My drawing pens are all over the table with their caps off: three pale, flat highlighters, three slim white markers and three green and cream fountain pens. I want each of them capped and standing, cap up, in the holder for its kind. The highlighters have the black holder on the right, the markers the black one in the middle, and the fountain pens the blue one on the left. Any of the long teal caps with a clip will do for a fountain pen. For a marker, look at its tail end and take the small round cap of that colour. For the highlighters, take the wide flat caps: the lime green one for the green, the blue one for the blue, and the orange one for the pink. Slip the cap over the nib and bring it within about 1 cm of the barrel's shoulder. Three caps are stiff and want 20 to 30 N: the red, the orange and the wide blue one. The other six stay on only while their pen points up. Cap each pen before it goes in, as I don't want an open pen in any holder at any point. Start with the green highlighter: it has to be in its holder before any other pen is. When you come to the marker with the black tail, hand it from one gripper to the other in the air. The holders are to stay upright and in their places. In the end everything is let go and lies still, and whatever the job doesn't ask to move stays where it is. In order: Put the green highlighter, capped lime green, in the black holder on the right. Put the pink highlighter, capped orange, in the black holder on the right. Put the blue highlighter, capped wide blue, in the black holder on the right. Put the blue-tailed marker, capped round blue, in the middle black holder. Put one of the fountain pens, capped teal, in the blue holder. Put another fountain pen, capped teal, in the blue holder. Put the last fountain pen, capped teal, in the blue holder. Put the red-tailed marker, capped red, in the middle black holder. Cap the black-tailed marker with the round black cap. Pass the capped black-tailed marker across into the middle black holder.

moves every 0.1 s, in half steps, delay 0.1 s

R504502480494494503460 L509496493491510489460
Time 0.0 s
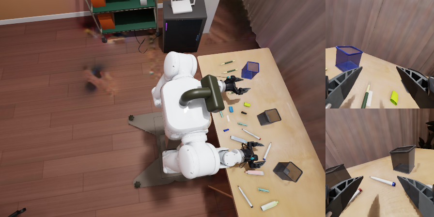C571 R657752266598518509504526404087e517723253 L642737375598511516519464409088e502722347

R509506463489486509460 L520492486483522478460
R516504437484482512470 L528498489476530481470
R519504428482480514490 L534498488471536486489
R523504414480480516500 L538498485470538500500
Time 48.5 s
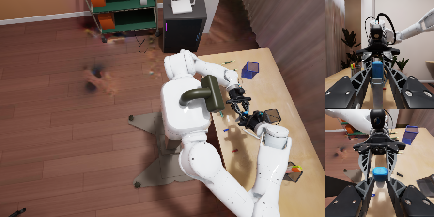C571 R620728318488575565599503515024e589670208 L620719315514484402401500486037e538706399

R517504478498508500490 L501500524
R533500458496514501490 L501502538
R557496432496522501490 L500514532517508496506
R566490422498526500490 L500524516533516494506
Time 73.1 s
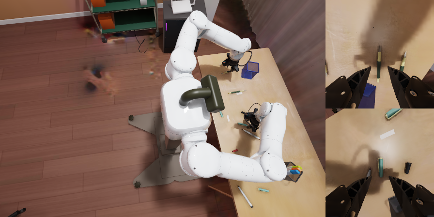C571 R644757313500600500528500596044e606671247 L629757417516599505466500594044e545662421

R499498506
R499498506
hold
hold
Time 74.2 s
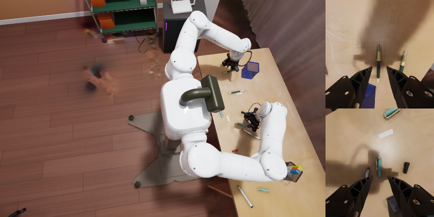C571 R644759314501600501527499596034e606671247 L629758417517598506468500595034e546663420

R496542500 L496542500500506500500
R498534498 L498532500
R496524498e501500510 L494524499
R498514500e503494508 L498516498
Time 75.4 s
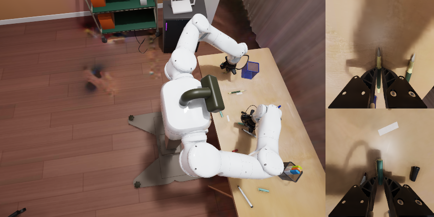C571 R644767314500600501526499596011e605673250 L629766417518598506470500596011e548665419

L496502500
L496502500
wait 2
R500488500 L498490500
R500476502 L498478500
R491456505519514512490 L503464474484490498490
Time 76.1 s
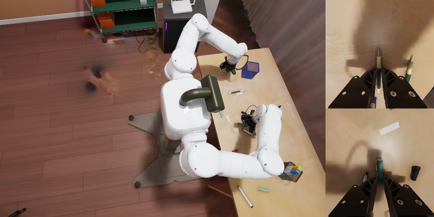C571 R644766313500600500526500597011e605673249 L628766417516599506471499596011e547665420

R483440508535528527490 L508454449470480496490
R480424502548538534490 L507450426462474499490
R471416506554540537490 L505452412455472503490
R468410502557540541490 L505452396451470506490
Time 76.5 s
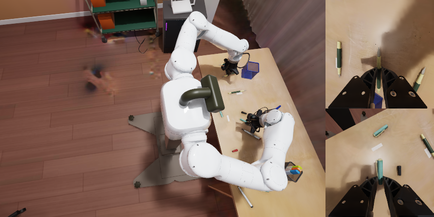C571 R639752316483595528547483587011e603672236 L626759404515598484456520588011e544663421

R463406505559540542490 L502452389450468510490
R462404501557540543490 L501452379450468516490
R458404501557538545490 L499452375447470520490
R462408501557536545490 L500454369447470524490
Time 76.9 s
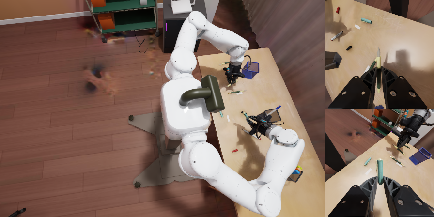C571 R631732318471566570576471558011e594675218 L624751379512587452434543562011e545663421

R462414497553534547490 L494458368448470530490
R464424498548532548490 L492460368447472534490
R466430498546530548490 L490462370449474536490
R470450498541526545490 L491466376449476540490e516542484
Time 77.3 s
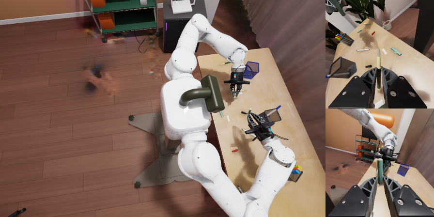C571 R624713318476524594595484528011e583679205 L623741351509564423414544526011e548667419

R476464499533522540490e453526476 L491466380448476542490e512550483
R486496498517512522490 L493468390451474540490
R494518497505502507490 L494468399455476541490
R500520498 L494474417461480538490
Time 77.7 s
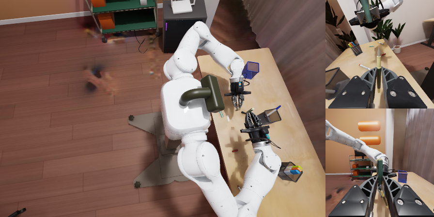C571 R620708318485501599599502515011e575683201 L621735327510534407402519497011e551675416

R500514502 L496478431466482532490
R498508500 L500488464482490518490
L501494488496498503490
L508492501
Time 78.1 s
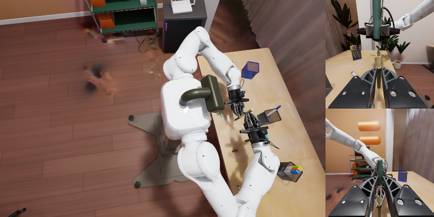C571 R620711318485501599599502515011e575684202 L620732316514518403401498485011e551680413

L506494503
L506494503
L506494501
L506496501
L504496500
hold
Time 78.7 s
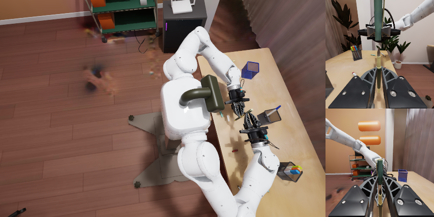C571 R620711318485501599599502515011e575685202 L620731316515518403401499485011e551679413

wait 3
R500502500
R500504500
R502508500
R502512502
